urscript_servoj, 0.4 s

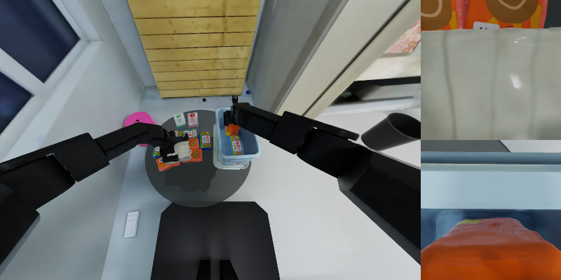R joints -47 13 72 -57 -64 -38 48, 665 -100 118, 35 2 -94, 7 -100 1, 70. L joints 37 -37 -67 72 33 -39 -46, 508 199 87, 6 -23 -97, -97 -23 -1, 99. Torso joints 154. Base. Camera 218 24 691, 51 0 -86, 0 -100 0
servoj([-0.8266, 0.2195, 1.2643, -0.9947, -1.1250, -0.6632, 0.8416]) # right
rq_move(76) # right
servoj([0.6500, -0.6446, -1.1695, 1.2517, 0.5811, -0.6774, -0.7989]) # left
rq_move(4) # left
set_torso([0.154])
set_base([0.000, 0.000, 0.0000])

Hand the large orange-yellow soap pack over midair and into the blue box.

servoj([-0.8180, 0.2032, 1.2611, -0.9492, -1.1251, -0.6371, 0.8185]) # right
rq_move(126) # right
servoj([0.6477, -0.6307, -1.1754, 1.2255, 0.5639, -0.6774, -0.7778]) # left
rq_move(0) # left
set_base([0.000, 0.000, 0.0001])
